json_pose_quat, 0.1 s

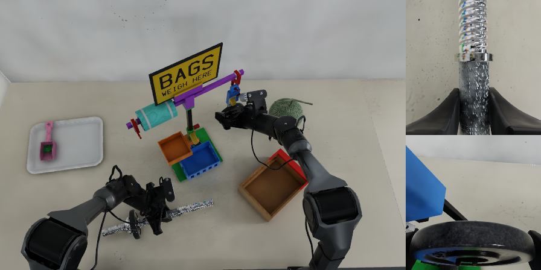R 489 -108 178, 58 59 -57, 42 -81 -41, 96. L 196 101 54, -15 -43 -89, -94 -22 26, 25. Camera -2 -7 1046, 43 -1 -90, -2 -100 0
{"right": {"position": [0.489, -0.108, 0.178], "rotation": [0.282, -0.878, -0.123, -0.367], "gripper": 0.096}, "left": {"position": [0.196, 0.101, 0.054], "rotation": [0.222, 0.779, -0.582, 0.073], "gripper": 0.025}}

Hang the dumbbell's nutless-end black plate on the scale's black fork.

{"right": {"position": [0.488, -0.110, 0.162], "rotation": [0.280, -0.881, -0.117, -0.362], "gripper": 0.055}, "left": {"rotation": [0.222, 0.779, -0.581, 0.074], "gripper": 0.000}}
